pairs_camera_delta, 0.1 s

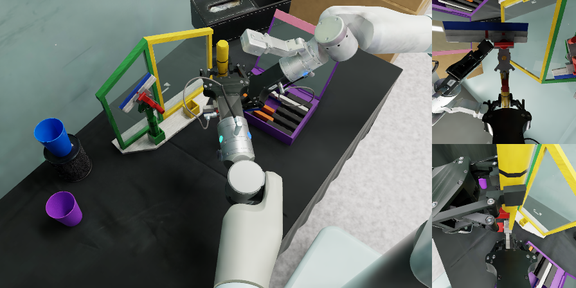R 47 -101 859, -76 42 50, -14 -85 51, 19. L 12 -159 742, -14 -89 43, -99 12 -8, 22. Camera 840, 0 -52 -86

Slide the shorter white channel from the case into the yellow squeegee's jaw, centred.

R: position x=+1 y=+1 z=+1 rotation rx=-0.1 ry=+0.2 rz=-0.2 grip=+1 | L: rotation rx=+0.1 ry=+0.0 rz=+0.1 grip=-22
